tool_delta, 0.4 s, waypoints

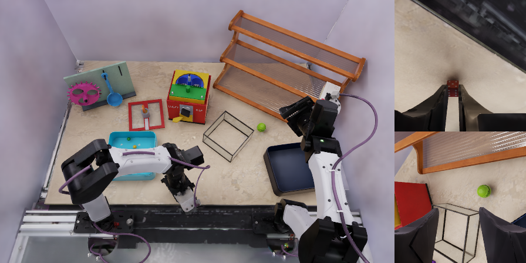R 329 747 483, 5 51 86, 68 61 -41, 52. L -62 940 279, 10 97 -23, -84 -5 -54, 14. Camera 963, 2 88 48, 100 -2 0

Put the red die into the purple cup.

R500499500500500501501 L490568418514501443486
